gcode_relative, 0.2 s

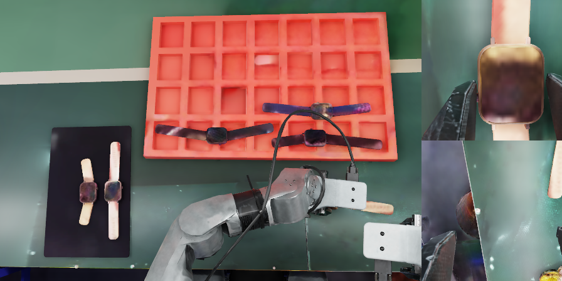R 143 -230 180, -3 7 -100, 99 -12 -3, 54. L 233 -148 19, -6 -43 -90, -99 12 1, 35. Camera 158 9 845, 24 9 -97, 0 -100 -9

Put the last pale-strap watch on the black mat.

T1 G91 G1 X0.0 Y0.0 Z0.0 A0.0 B0.0 C0.0 S54.7
T2 G91 G1 X2.1 Y8.5 Z46.0 A-2.8 B1.2 C1.0 S0.0
